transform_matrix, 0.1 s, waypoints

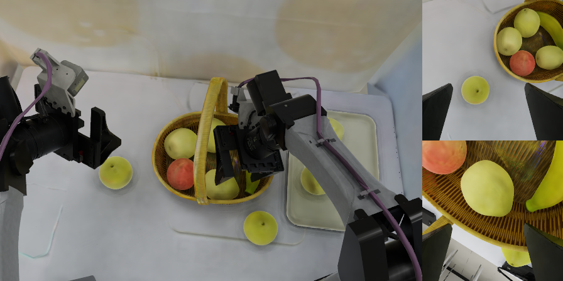R 252 -63 108, 1 44 -90, 21 -88 -42, 86. L 293 196 243, 64 -51 -58, -50 -84 19, 87. Camera 3 4 864, 40 -2 -92, -1 -100 2
right matrix: 0.977 0.213 0.013 0.252 0.186 -0.880 0.436 -0.063 0.104 -0.424 -0.900 0.108; gripper: 0.086
left matrix: 0.585 -0.503 0.637 0.293 -0.171 -0.844 -0.509 0.196 0.793 0.189 -0.580 0.243; gripper: 0.087

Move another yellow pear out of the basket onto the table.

right matrix: 0.976 0.219 0.007 0.253 0.193 -0.878 0.438 -0.062 0.102 -0.426 -0.899 0.109; gripper: 0.087
left matrix: 0.594 -0.493 0.635 0.292 -0.166 -0.848 -0.503 0.197 0.787 0.194 -0.586 0.243
